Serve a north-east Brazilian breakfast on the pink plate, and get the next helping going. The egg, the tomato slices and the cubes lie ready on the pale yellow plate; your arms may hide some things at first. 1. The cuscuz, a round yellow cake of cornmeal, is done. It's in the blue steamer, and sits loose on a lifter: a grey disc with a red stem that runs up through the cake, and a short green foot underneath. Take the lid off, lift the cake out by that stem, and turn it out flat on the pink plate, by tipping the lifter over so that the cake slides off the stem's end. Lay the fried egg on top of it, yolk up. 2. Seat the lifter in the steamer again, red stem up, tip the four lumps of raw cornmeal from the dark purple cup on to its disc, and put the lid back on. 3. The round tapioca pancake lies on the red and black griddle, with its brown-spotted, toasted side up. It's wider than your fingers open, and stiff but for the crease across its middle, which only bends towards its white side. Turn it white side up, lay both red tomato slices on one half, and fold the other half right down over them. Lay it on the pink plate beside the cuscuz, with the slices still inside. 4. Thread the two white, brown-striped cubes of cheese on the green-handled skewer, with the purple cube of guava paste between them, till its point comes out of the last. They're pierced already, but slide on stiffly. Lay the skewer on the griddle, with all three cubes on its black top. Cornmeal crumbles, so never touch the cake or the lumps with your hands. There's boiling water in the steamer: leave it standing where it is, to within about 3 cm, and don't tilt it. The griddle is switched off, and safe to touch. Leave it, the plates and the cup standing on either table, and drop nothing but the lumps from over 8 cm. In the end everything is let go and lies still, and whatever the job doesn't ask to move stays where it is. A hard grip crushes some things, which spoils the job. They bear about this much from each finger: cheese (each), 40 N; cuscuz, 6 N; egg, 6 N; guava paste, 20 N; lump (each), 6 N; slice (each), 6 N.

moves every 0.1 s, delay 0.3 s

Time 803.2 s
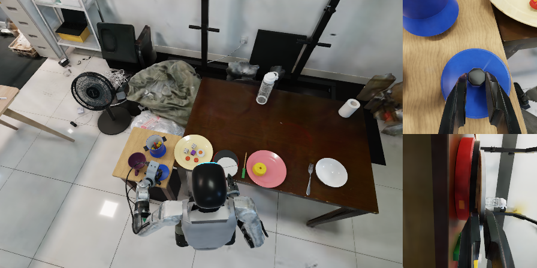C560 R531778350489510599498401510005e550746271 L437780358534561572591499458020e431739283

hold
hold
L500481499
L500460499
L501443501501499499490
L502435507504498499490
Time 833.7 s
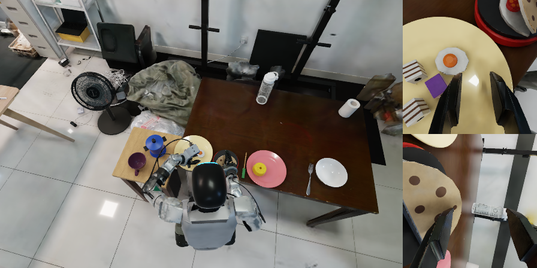C560 R527762373488525596497403525064e551752287 L491775373573561530541497409032e439734320

R500502501 L507484508505501496500
L506487506504501497500
L505491503503501498500
L503495501
L502498501
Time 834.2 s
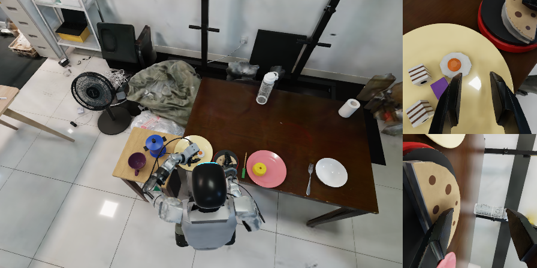C560 R527766373488524596497403524064e551752287 L492773375574559533542498409032e439734320

hold
hold
hold
hold
R501490497499497501500 L484494506498487502500
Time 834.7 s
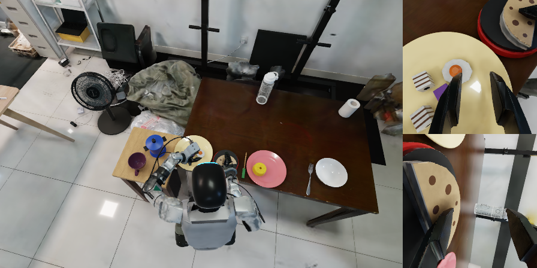C560 R527766373488524596497403524064e551752287 L493771376575557533541499409032e439734320

R501481494498494503500 L468487511496475504500
R501479494497487506512 L453489512494465506500
R500483496495482510512 L447496511493462506500
R501488497493480511507 L453510512494465506500
R501488497493480512500 L460518514495470505500
R502488497491481513500 L476515510497482504500
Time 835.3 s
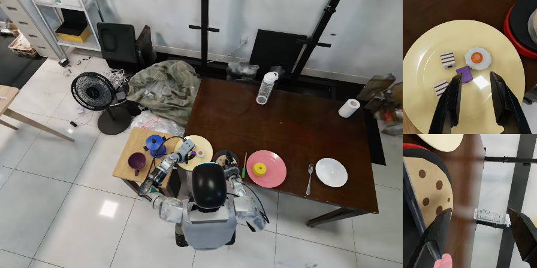C560 R528762372478528593497404528072e556749286 L482768379559562551566499425032e435733318

R504490498489481513500 L486510504498491502500
R505492499485484513500 L494505499499497502500
R506494499481486513500 L498503498
R507498500474491512500 L498503498
R508501501470495511500 L499502498
